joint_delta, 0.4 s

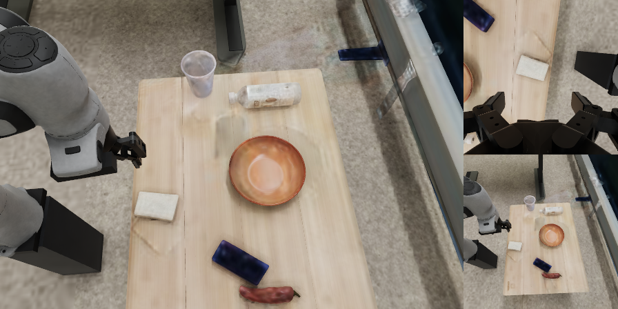R joints 1 -37 -1 -154 0 117 39, 345 -3 302, 1 1 -100, -100 -9 -1, 85. Camera 558 -309 931, 3 45 -89, 100 -8 -1

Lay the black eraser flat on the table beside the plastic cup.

R504651449538475606360500
